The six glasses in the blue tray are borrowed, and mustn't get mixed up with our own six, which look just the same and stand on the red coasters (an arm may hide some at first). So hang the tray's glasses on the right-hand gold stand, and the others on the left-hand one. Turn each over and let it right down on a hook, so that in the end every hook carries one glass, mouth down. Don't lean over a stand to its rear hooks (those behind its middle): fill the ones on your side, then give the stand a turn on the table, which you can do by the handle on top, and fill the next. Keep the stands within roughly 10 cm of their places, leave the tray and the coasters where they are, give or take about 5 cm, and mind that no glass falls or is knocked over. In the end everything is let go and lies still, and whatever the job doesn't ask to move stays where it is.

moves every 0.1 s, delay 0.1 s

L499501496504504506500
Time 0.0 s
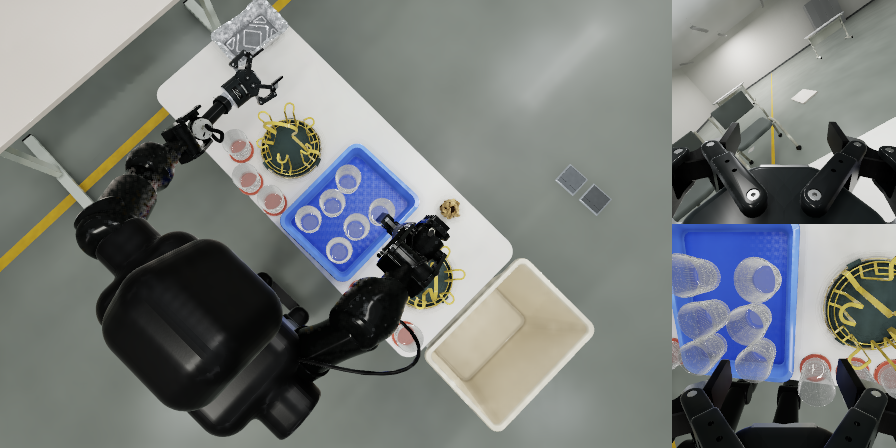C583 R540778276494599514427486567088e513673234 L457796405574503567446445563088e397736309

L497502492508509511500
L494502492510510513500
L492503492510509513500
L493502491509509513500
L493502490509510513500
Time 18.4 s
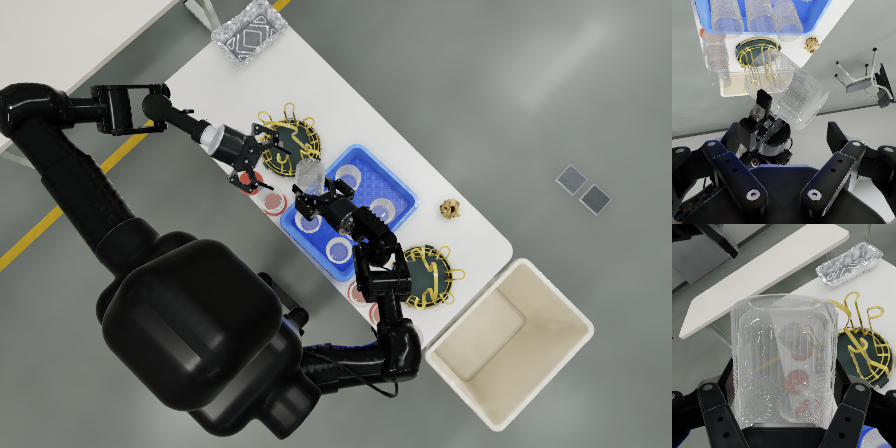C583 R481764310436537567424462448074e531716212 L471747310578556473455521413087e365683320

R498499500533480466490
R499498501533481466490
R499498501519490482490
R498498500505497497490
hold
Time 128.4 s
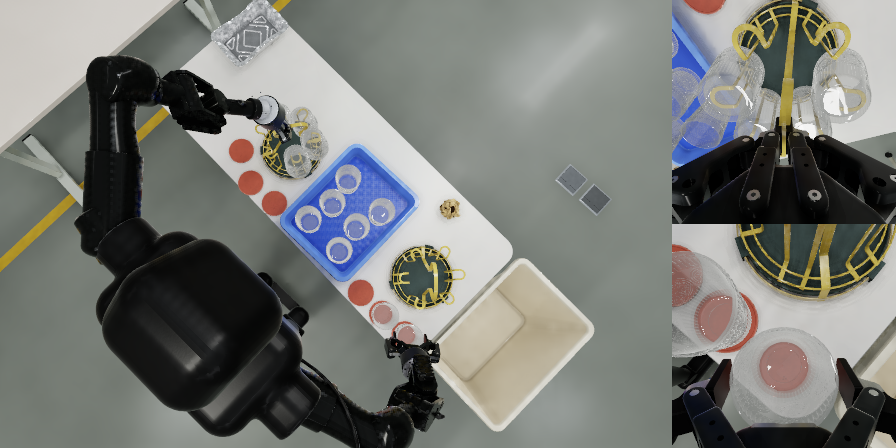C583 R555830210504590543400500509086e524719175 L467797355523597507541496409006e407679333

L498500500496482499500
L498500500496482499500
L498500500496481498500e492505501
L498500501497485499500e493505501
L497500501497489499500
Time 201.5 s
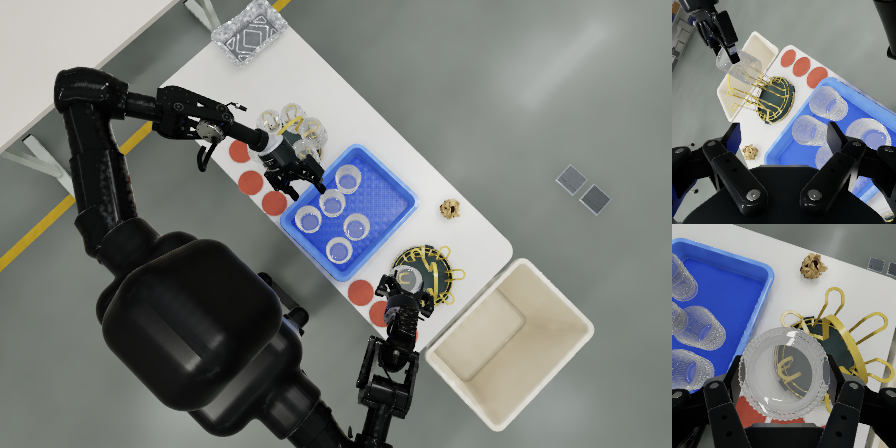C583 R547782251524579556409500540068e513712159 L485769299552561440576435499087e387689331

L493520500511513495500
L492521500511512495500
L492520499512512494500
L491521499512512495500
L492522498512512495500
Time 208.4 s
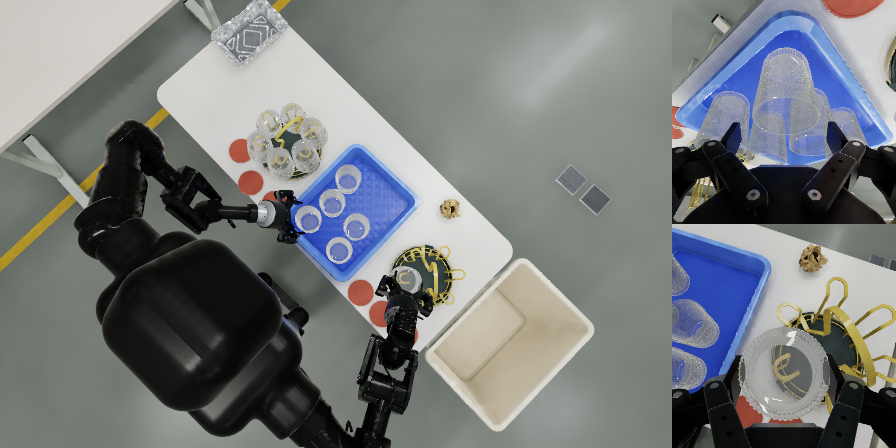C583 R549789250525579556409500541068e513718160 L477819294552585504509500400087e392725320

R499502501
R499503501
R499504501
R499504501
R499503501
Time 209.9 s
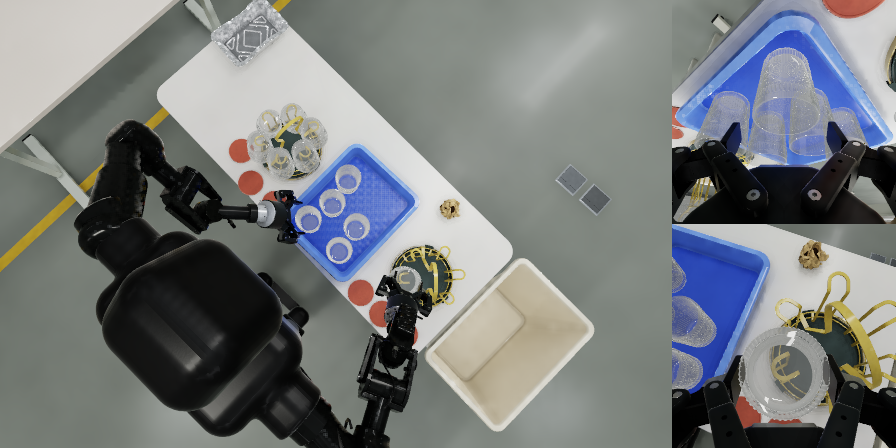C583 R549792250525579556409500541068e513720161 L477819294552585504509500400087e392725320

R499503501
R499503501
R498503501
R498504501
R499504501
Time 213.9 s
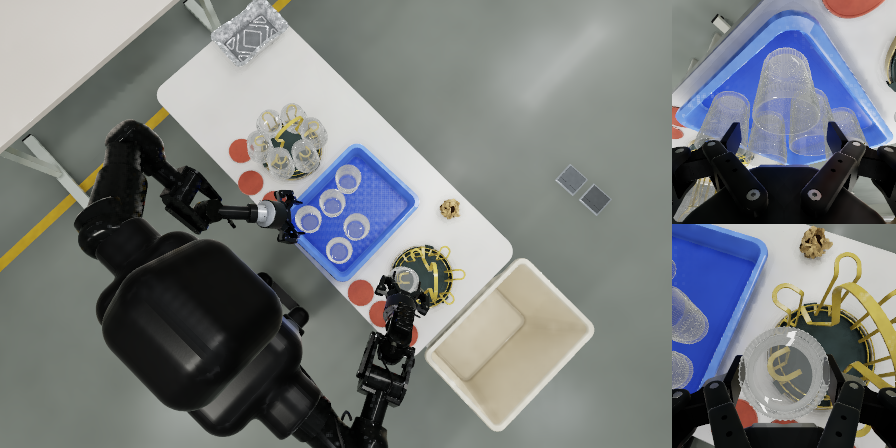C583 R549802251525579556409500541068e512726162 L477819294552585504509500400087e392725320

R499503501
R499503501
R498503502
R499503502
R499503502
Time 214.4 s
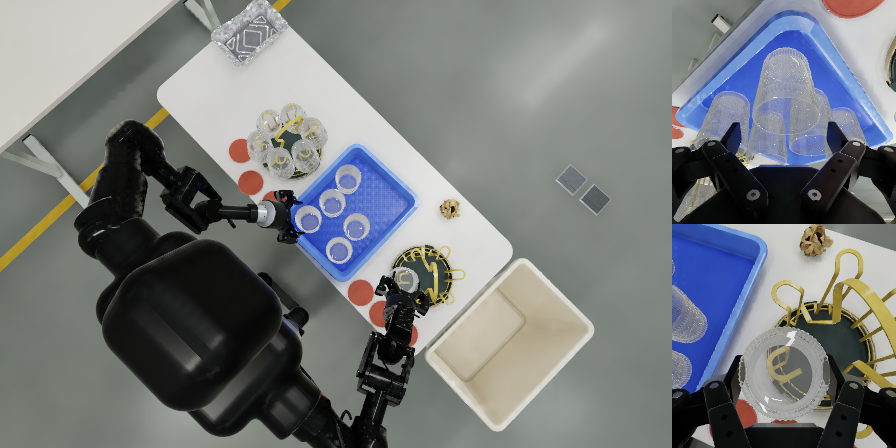C583 R549803250525579556409500541068e512727163 L477819294552585504509500400087e392725320

R499503501
R498503502
R499503501
R499503501
R499502502
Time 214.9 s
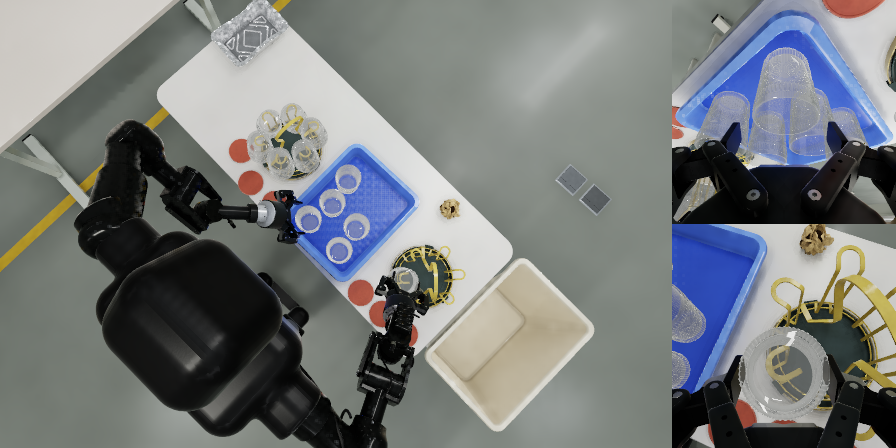C583 R549804250525579556409500541068e512728163 L477819294552585504509500400087e392725320

R498502502
R498502502
R499503502
R499503501
R499503501
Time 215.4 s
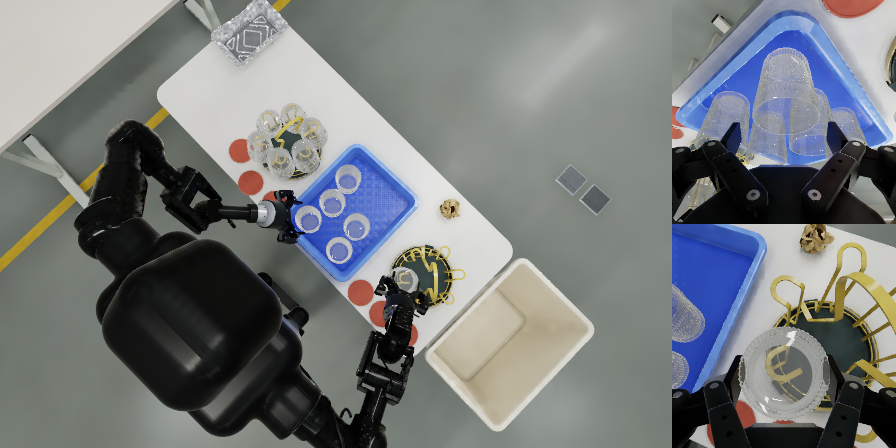C583 R549805250525579556409500541068e512729163 L477819294552585504509500400087e392725320

R498503502
R498503502
R499503502
R499503501
R498503501
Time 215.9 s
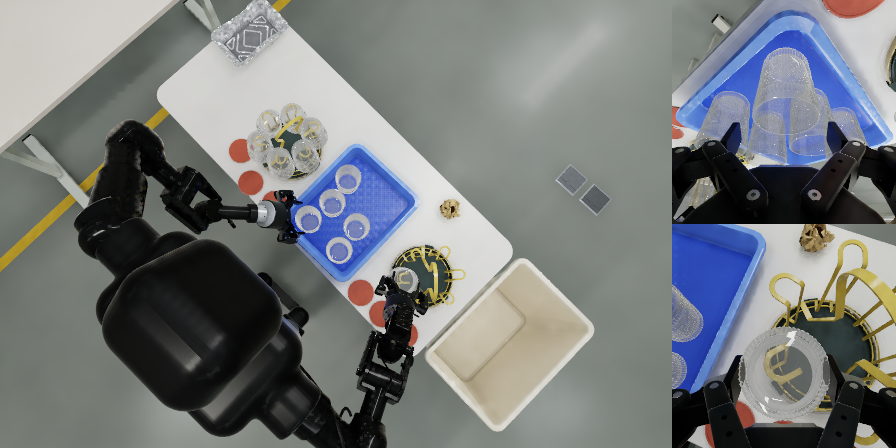C583 R550807251525579556409500541068e512729163 L477819294552585504509500400087e392725320

R498503501
R498503501
R498503502
R498503502
R498503502
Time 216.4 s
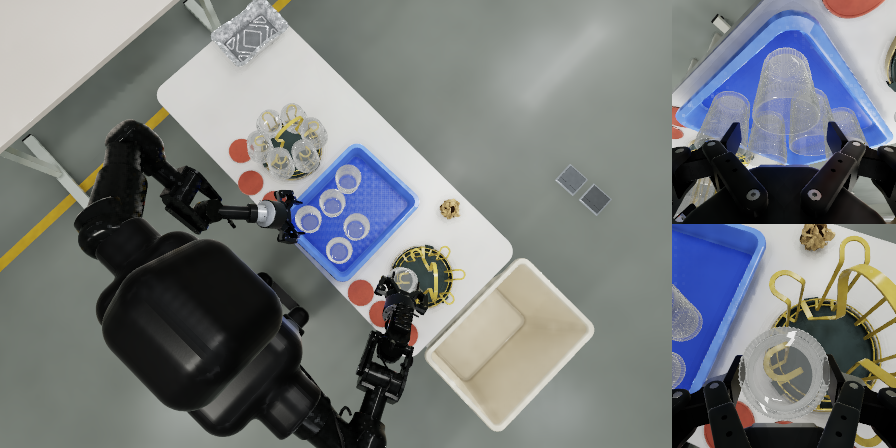C583 R549808250525579556409500541068e512730164 L477819294552585504509500400087e392725320

R499502501
R499503501
R499503502
R498503502
R498502502
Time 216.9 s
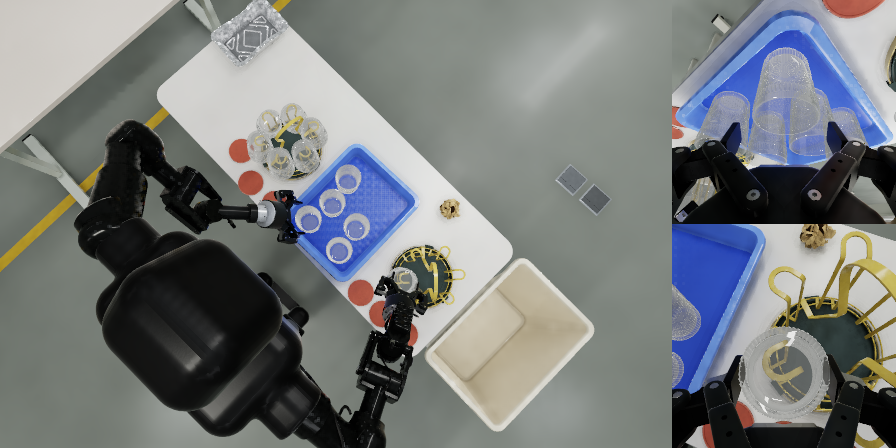C583 R550809250525579556409500541068e512731164 L477819294552585504509500400087e392725320

R498503502
R498503502
R498503501
R499503502
R499503502
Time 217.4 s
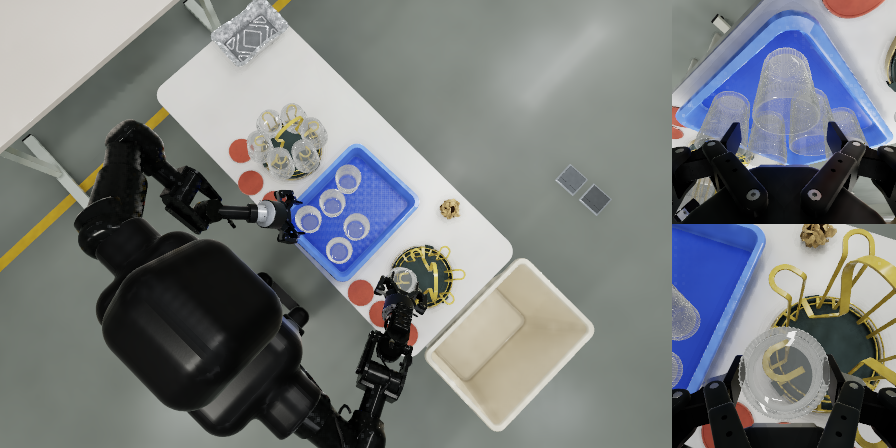C583 R549810250525579556409500541068e512731164 L477819294552585504509500400087e392725320

R498503502
R498503502
R498502501
R499502501
R499503501
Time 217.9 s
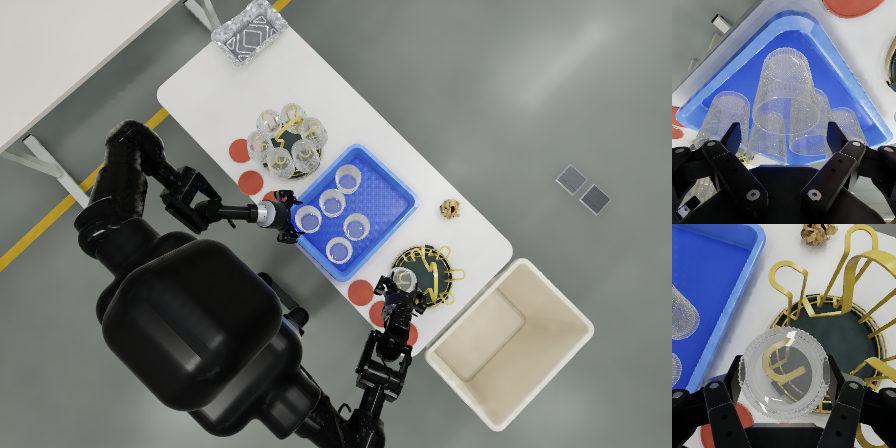C583 R549811251525579556409500541068e511732165 L477819294552585504509500400087e392725320

R498503501
R498503502
R498503502
R498504501
R497505500
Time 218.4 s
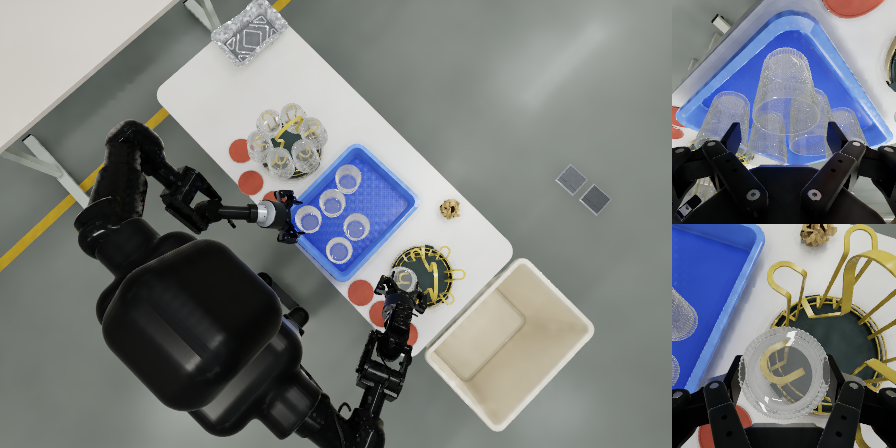C583 R550812251525579556409500541068e511733165 L477819294552585504509500400087e392725320

R500500500
R500500500500500500490
hold
hold
hold
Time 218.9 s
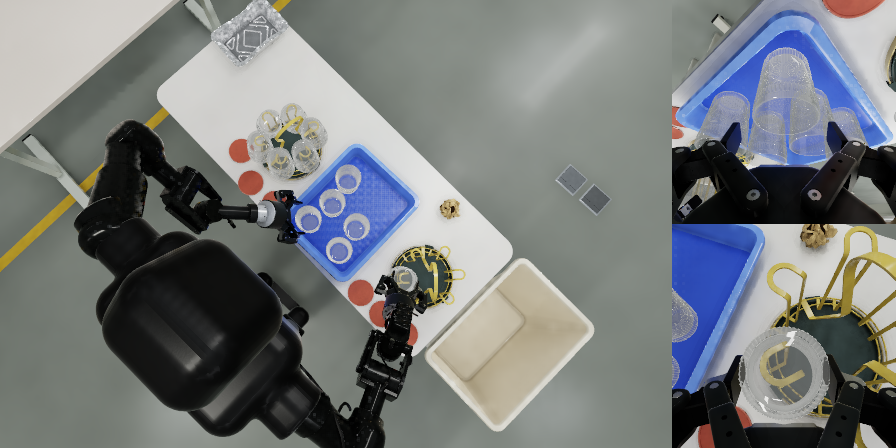C583 R550812251525578557409500541068e511733165 L477819294552585504509500400087e392725319

hold
L505507501
L510514503500501499500
L509510501
L507509499
L508510498
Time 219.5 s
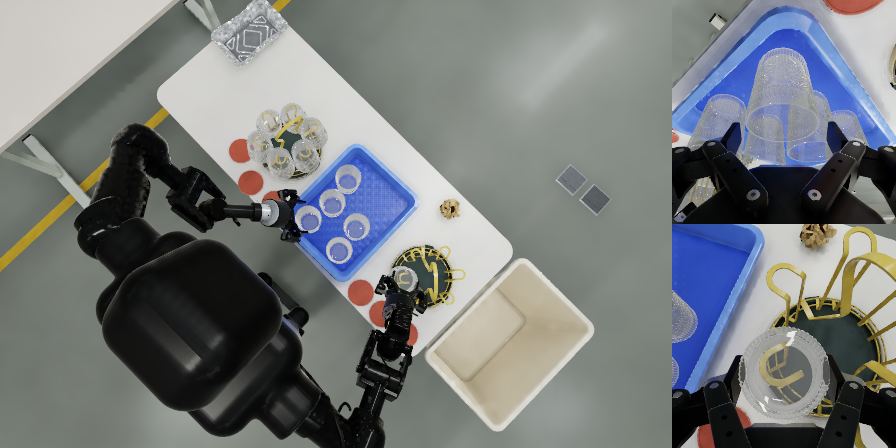C583 R550812251525578557409500541068e511733165 L479823295553585504508500400087e394727318

L508510499
L506505499e500507494
L505504499e498506494
L502507498
L503507498
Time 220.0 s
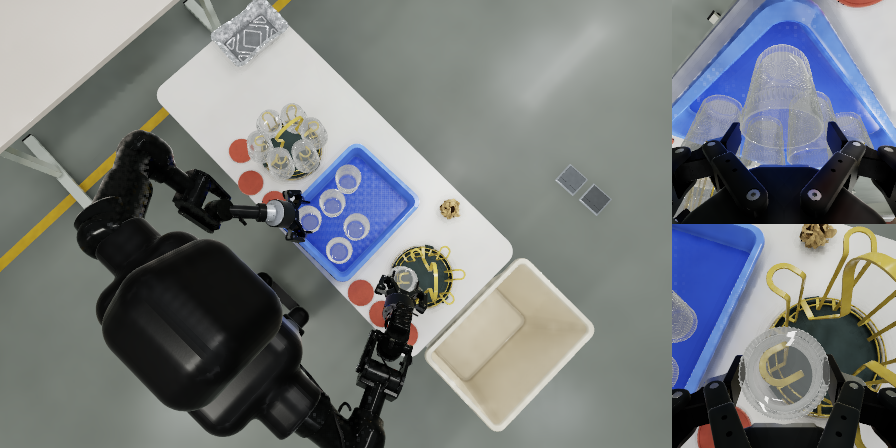C583 R550812251525578557409500541068e511733165 L482826295553585504508500400087e395730316

L505506498
L506506499
L505505499
L503502499
L502500498
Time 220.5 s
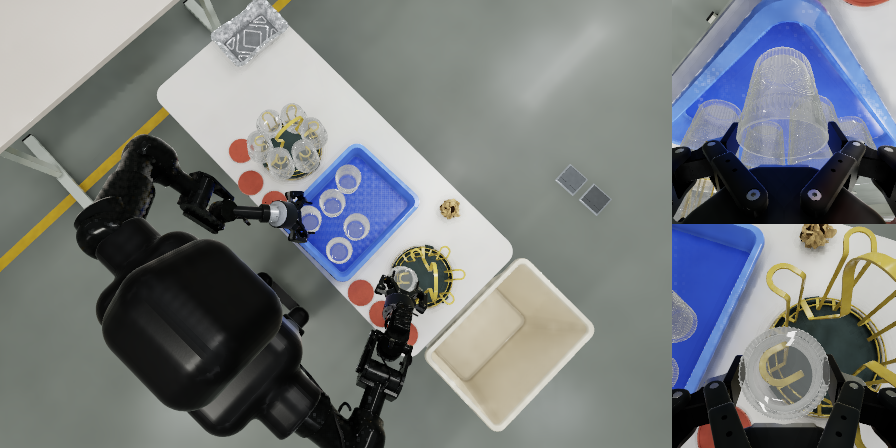C583 R550812251525578557409500541068e511733165 L483829295553585504508500400087e397732314

hold
hold
hold
hold
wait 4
R500500500500500500514 L500500500500500500473
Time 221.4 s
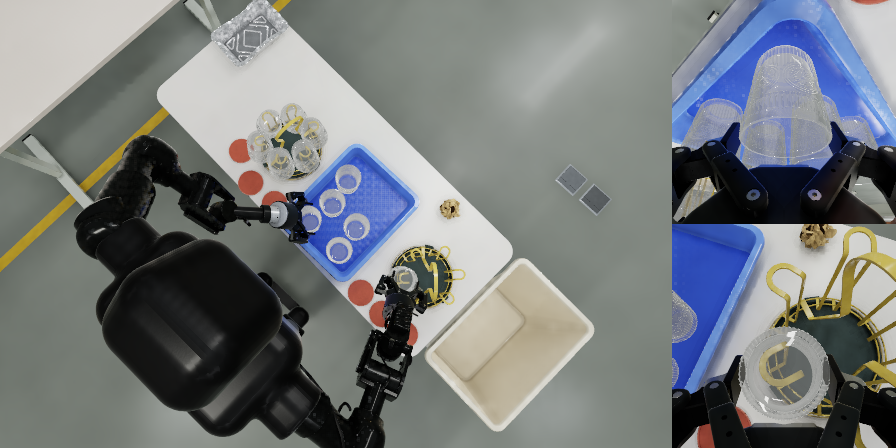C583 R550812251525578557409500541068e511733165 L484829295553585504508500400087e397732314

R500500500500500500510 L500500501500500500473
R500500500500500500506 L500500500500500500481
L500500500501500500481
L500500500501500500481
hold
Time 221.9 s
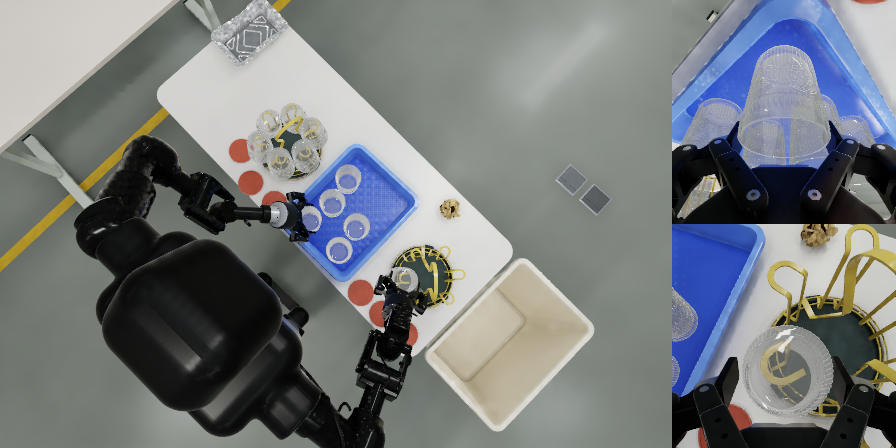C583 R550812251525579557409500541078e511732165 L484829295553585504508500400080e397732314

R499491495 L499490500
R496484489 L499479500
R495478487501500501500 L501470502499499499490
R493475488502501503500 L502466504497498498490
R491470505506502507500 L503468504492497495490
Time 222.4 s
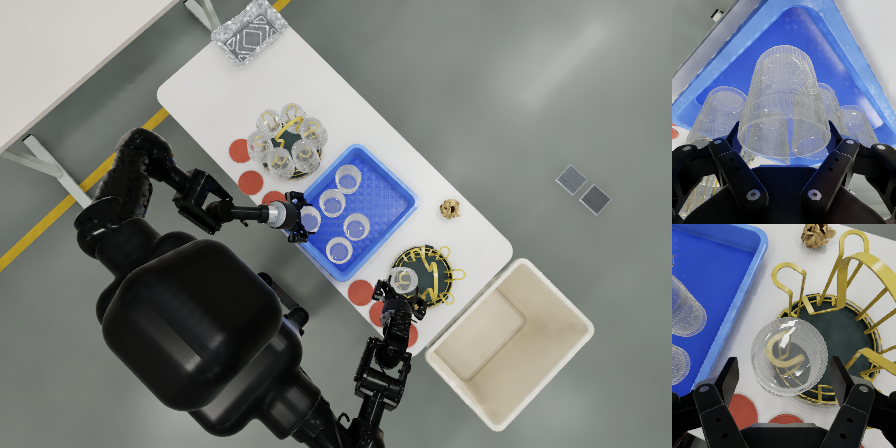C583 R548805247524578557409498541078e511727161 L484821294553585503509498400080e395728317

R488466520510502511500 L503472505488495492490
R487463527512501512500 L505471505486494491490
R489462528511502512500 L506469504485494491490
R489462526511502512500 L508465505486494491490
R489463523512501512500 L509463505486495491490
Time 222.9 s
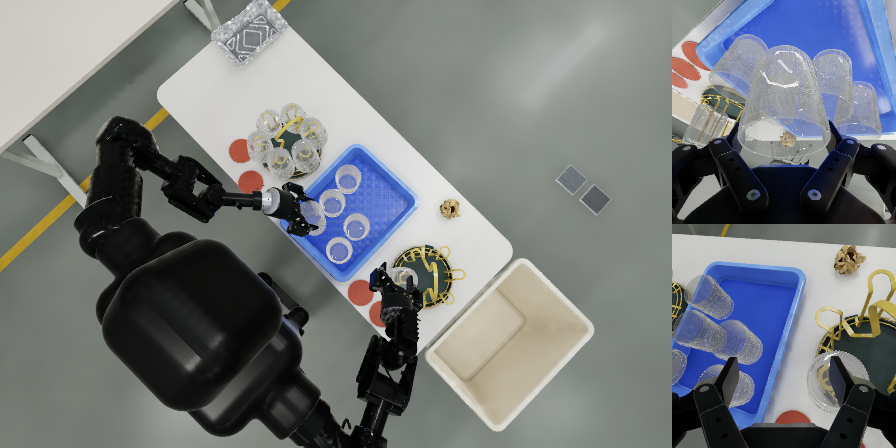C583 R540786259509569572415468542078e511722160 L488803295567574488516470406080e387721321

R489466519512501512500 L512461505485495491490
R489467517512502512500 L513460506486495491490
R489470514512502512500 L514459505486496490490
R489472512512501512500 L515458505486496490490
R490473510512501512500 L516458507486496490490
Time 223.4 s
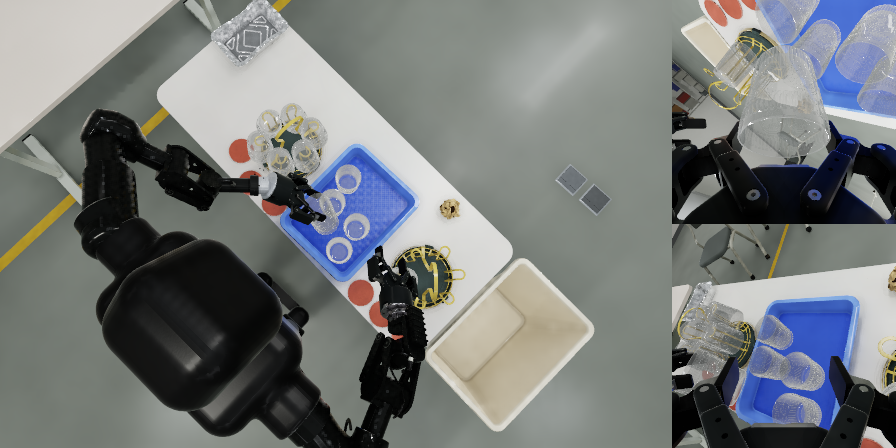C583 R534771267497554584426443535078e511721159 L494784296578558476516445418080e383717322

R491474510512501512500 L516457506486496489490e493499498
R492477509512501512500 L516459506487496489490e495501497
R492477508513501512500 L513464502486497491490
R492477507514501512500 L514464503487498491490
R493477508515501513500 L515463504487498490490
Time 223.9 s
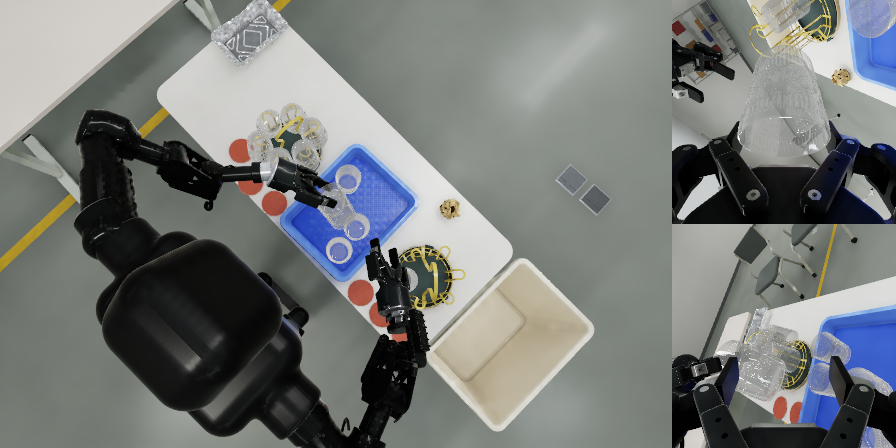C583 R528759272488532594441421520078e509724159 L502764300589536470509423436080e381716322

R494480507514501513500 L514466503488498490490
R494481506513501512500 L513468502489498490490
R494482506514501512500 L512470502488498491490
R493482507515501512500 L512471502488498491490
R494483507515501513500 L511472502489498491490
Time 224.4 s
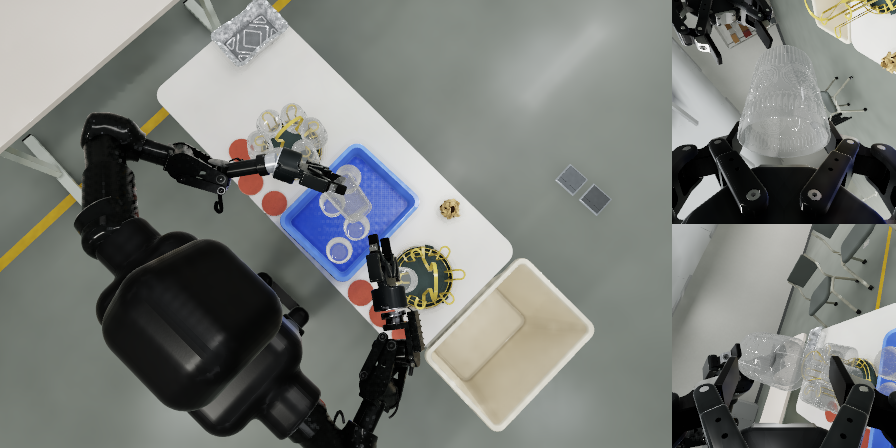C583 R525748276485504599461408498078e506733160 L509747302594513469498411455080e383718321

R494483507515501513500e485531510 L511472501488498491490
R495484507515500513500e483534513 L510473501488498490490
R496484506516501513500 L509474501489498490490
R499491504509501507500 L505485500493499495490
R500497502503500502500 L502494498e499507494
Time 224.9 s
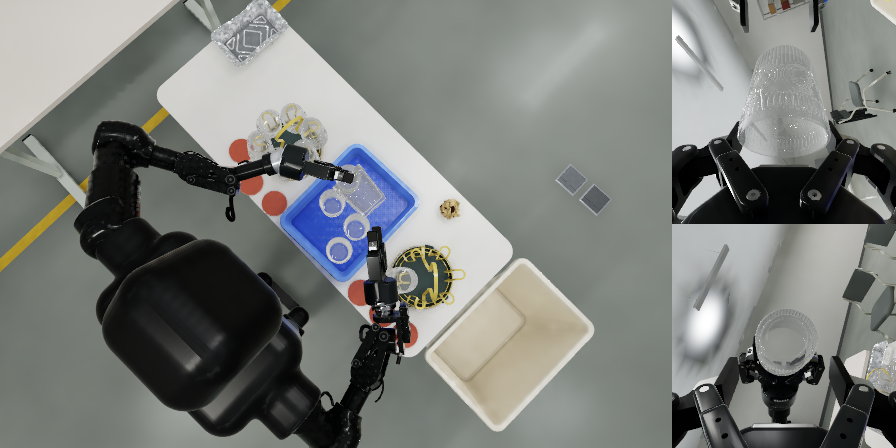C583 R522740279488476596482405474078e499746165 L513735304596493472485405473080e385723319

R501498500 L501497499e498505495
hold
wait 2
L500498499
hold
hold
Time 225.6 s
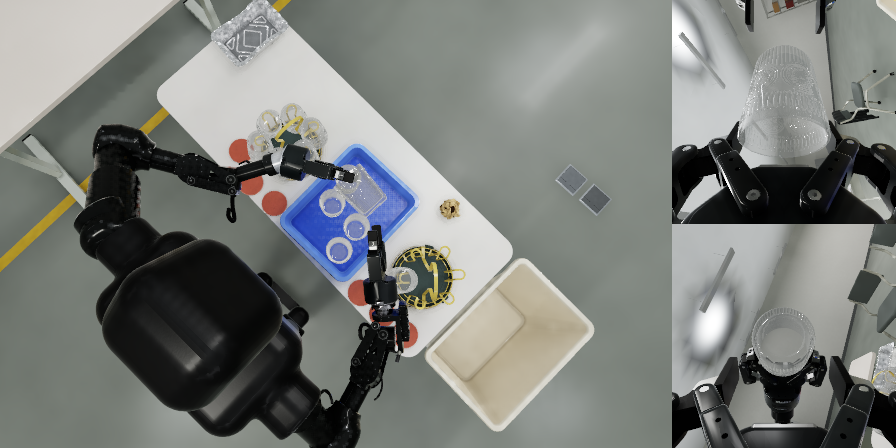C583 R522740279489474596482405473078e499747166 L514734303596492472484405474080e385725317

hold
hold
R499499506
R498497512
R498496514
R498496512e496512511
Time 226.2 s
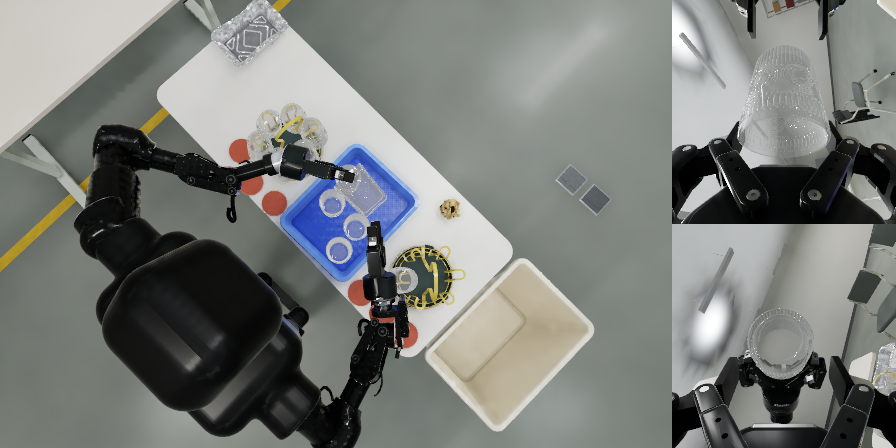C583 R521739282489475596482405473078e499748167 L514734303596491472484405474080e385725317

R499496511e495512511
R500495510
R499496509
R499497507
R499498506
